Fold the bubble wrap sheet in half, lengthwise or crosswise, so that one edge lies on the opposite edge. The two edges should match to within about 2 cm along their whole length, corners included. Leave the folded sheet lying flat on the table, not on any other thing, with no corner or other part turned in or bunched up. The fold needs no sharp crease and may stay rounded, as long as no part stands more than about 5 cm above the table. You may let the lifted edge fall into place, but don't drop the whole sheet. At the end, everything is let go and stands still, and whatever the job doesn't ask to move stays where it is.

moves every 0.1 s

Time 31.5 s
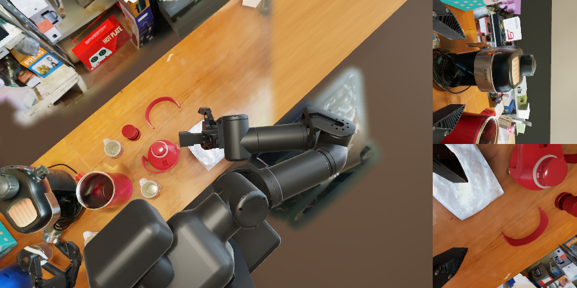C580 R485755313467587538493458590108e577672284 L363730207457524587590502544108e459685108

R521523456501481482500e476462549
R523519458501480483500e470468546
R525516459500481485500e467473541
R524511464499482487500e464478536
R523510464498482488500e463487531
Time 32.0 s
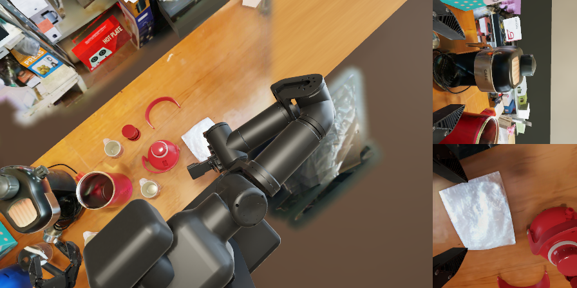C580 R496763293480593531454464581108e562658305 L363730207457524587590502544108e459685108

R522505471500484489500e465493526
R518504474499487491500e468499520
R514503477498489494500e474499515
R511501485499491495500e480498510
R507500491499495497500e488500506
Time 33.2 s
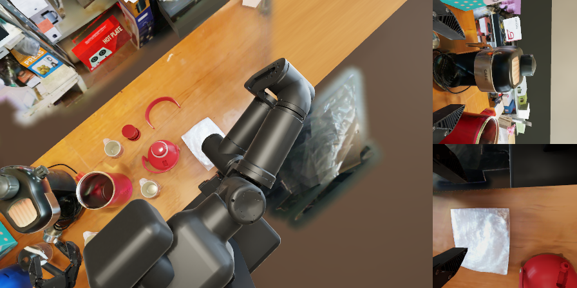C580 R505764283486596526434472570108e547655314 L363730207457524587590502544108e459685108

R501506500496500499486
R503511499492499497486
R505512500491500497473e490469503
R505512503491500497479e481466506
R505511507496500497466
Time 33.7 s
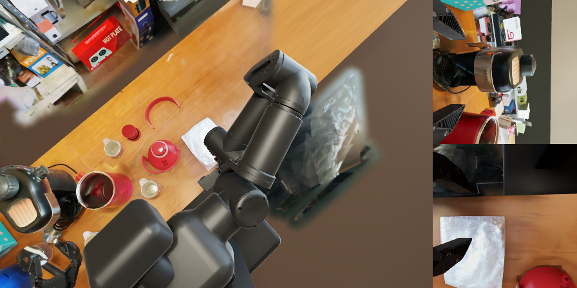C580 R506770281490599511433485572079e544646315 L363730207457524587590502544108e459685108

R503510508501500499474
R501510502500500500483
R501508500499500500494e493504503
R500507501e491503504
R502505501
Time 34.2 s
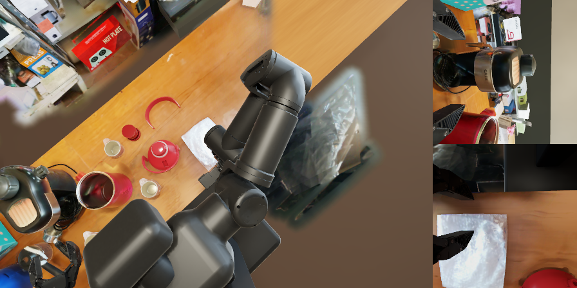C580 R505774282490599511432485572058e541647316 L363730207457524587590502544108e459685108

R502505500500501499478
R500506501500501499478
R500506501500500500483
R501504500500500500460e493501502
R502502500500500499462e494500502
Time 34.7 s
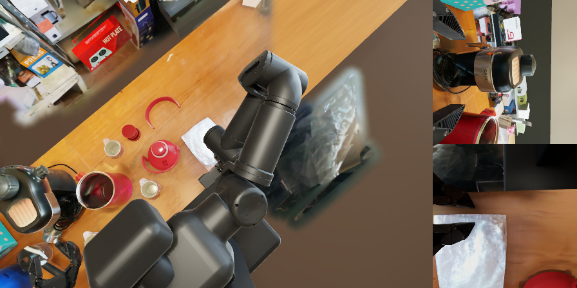C580 R505776282490599511432485572018e540648317 L363730207457524587590502544108e459685108

R502501500500500499473
R501500500500500500492
R502500500500501500492
R501500501500501500492
hold
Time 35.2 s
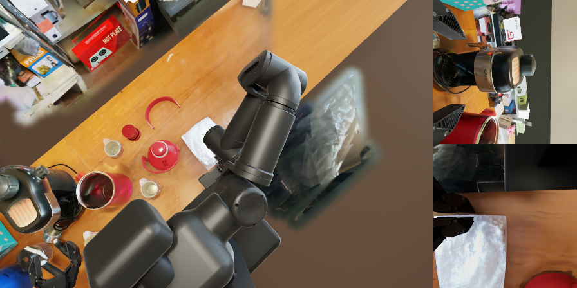C580 R506776283490599511432485572009e539647317 L363730207457524587590502544108e459685108

hold
hold
hold
R499486501495500495509
R499471501489500491500
R487460515488500491500
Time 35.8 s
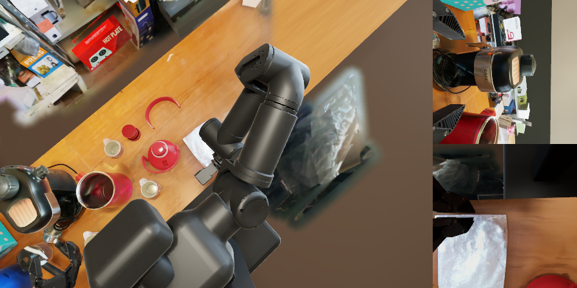C580 R507769280501600497433503574009e537637316 L363730207457524587590502544108e459685108

R484458524488500489500
R475462536490500490500
R472466539490501490500
R472477538491501491500e471483498
R473487535492500492500
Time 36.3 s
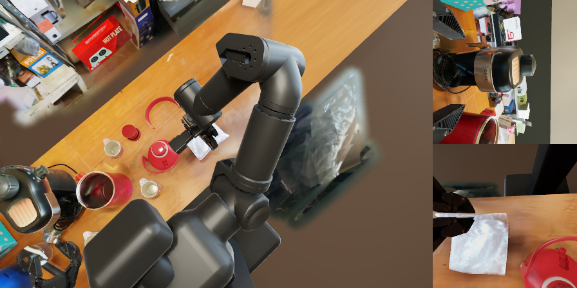C580 R496752294521594474437533571009e526618311 L363730207457524587590502544108e459685108

R479493527492500492500
R479501526491501492500
R478506528490501491500
R480509526492501491500
R482516523492501491500
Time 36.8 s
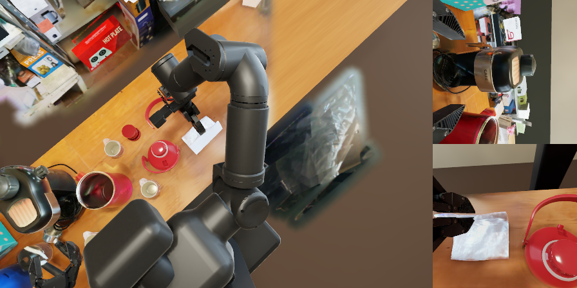C580 R485753307534584458445554564009e509626315 L363730207457524587590502544108e459685108

R482521521490501491500
R484522519492501492500
R488524514496501495500
R491524510
R493521507500501499500
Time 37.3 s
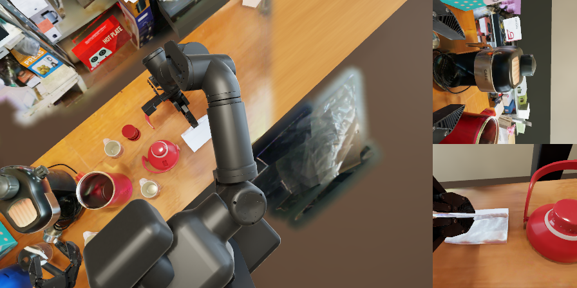C580 R479763315541577450452564560009e496643318 L363730207457524587590502544108e459685108

R494516506
R497509502
R498508501
R498509501
R498509500501500499500
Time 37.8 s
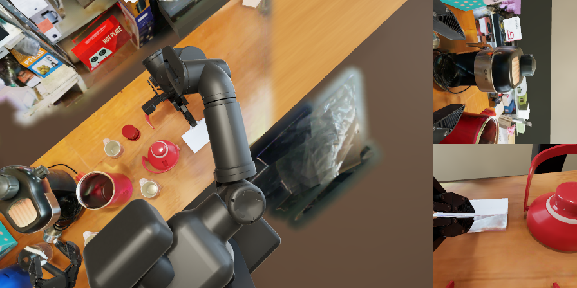C580 R478768317541577450453564560009e493648318 L363730207457524587590502544108e459685108

R498507500
R498507500
R498507501
R498507500
R498506500
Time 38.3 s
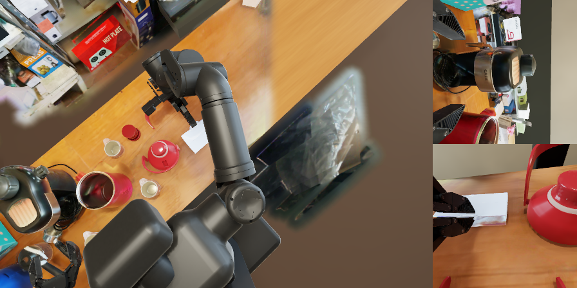C580 R477771317541577451453564561009e492651317 L363730207457524587590502544108e459685108

R499503499
hold
hold
hold
R498498501500500500514
R498496502500500500513
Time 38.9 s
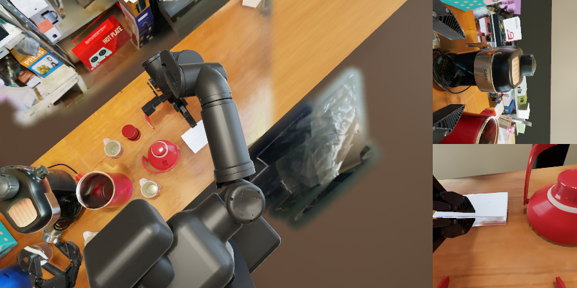C580 R477771317542576451454564561015e491651317 L363730207457524587590502544108e459685108

R495489506500500500530
R491483510500500500524
R489471513501500501536
R489461513501500501526
R491456512501500500534
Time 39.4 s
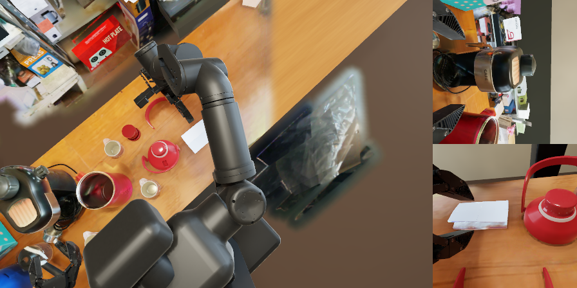C580 R472758322542576451453565560060e492644317 L363730207457524587590502544108e459685108

R494457510501501500524
R497475506501501501515
R499492503500500501506
hold
hold
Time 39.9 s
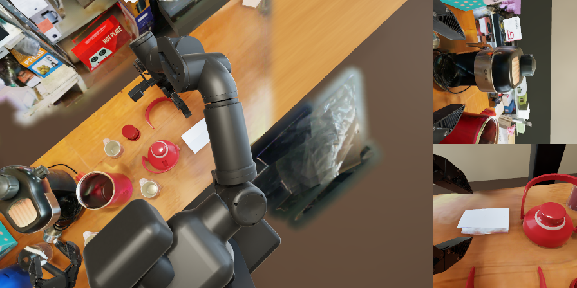C580 R471749323541577451453564561080e493638316 L363730207457524587590502544108e459685108

hold
hold
hold
hold
hold
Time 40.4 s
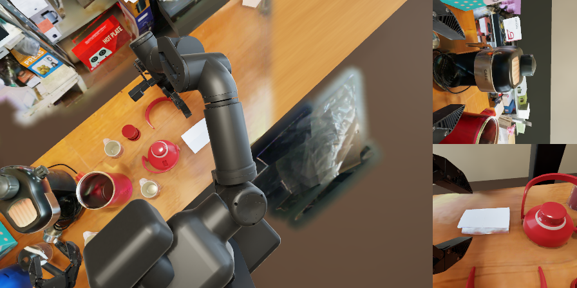C580 R471749323541577451453564561080e493638316 L363730207457524587590502544108e459685108

hold
hold
hold
hold
hold
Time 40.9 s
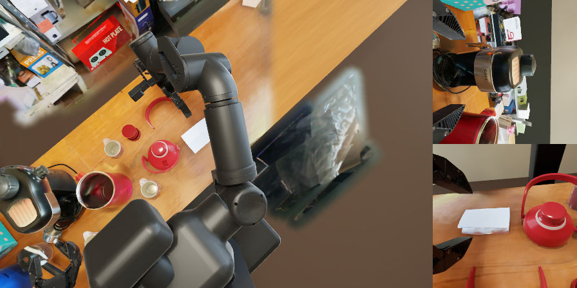C580 R471749323541577451453564561080e493638316 L363730207457524587590502544108e459685108

hold
hold
hold
hold
hold
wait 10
done
